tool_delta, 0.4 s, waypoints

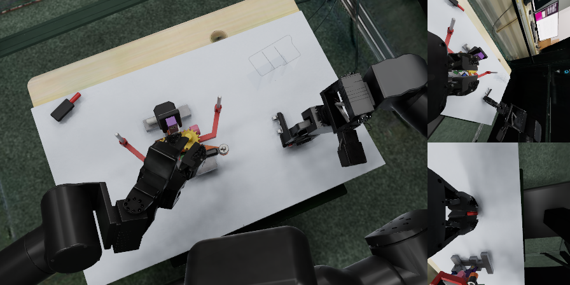R 207 1023 301, -36 93 -11, -90 -37 -24, 12. L -43 832 237, 36 59 72, 89 2 -46, 15. Camera 1046, 1 96 28, 100 -1 0

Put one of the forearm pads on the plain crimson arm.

R480550418470514536488 L500500500500500500501
